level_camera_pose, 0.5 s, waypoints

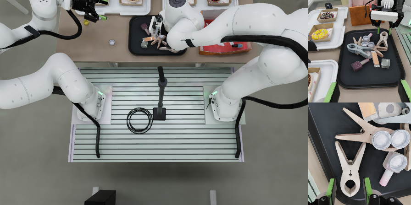R 85 1046 573, 1 100 -1, 27 1 96, 46. L -239 893 668, 90 44 -2, -2 0 -100, 88. Camera 1108, -1 98 22, 100 1 0
R521761393501600499527501596046 L440723417590544498498500400088

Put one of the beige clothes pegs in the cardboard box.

R521772393500600500528500596046
